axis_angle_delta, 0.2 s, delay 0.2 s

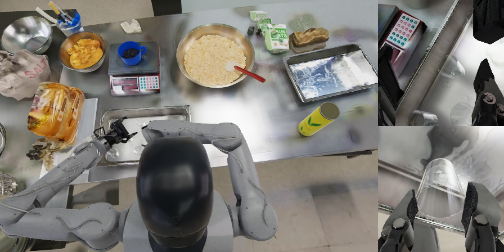R 355 99 75, 1 0 -100, 49 -87 0, 51. L 448 247 183, 69 -64 -34, -71 -49 -50, 82. Camera 29 -46 1209, 36 0 -93, -4 -100 -2

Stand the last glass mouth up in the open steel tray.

right position: -0.1 0.0 -1.3; rotation: 0.10 -0.33 0.94 0.3; gripper: 1.1
left position: 0.0 0.0 0.0; rotation: 0.61 0.63 0.49 0.1; gripper: 8.2
